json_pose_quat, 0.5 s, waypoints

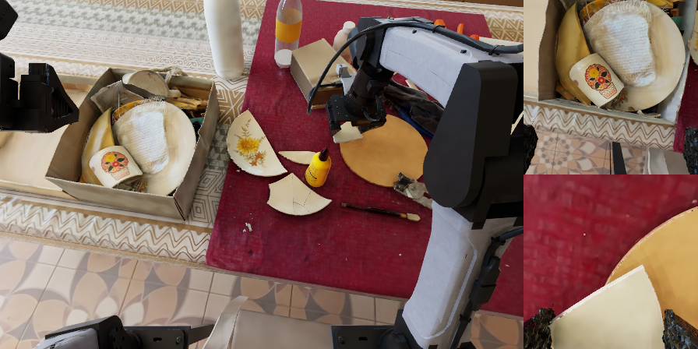R 440 -201 42, 6 0 -100, 9 -100 1, 67. L 272 270 306, 45 -2 -89, -2 -100 1, 94. Camera 59 -4 561, 45 0 -89, 0 -100 0
{"right": {"position": [0.440, -0.201, 0.042], "rotation": [0.004, 0.999, 0.044, 0.031], "gripper": 0.067}, "left": {"position": [0.272, 0.270, 0.306], "rotation": [0.008, 0.973, -0.008, 0.230], "gripper": 0.094}}

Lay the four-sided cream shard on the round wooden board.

{"right": {"position": [0.429, -0.286, 0.061], "rotation": [-0.001, 0.998, 0.031, 0.057], "gripper": 0.027}}
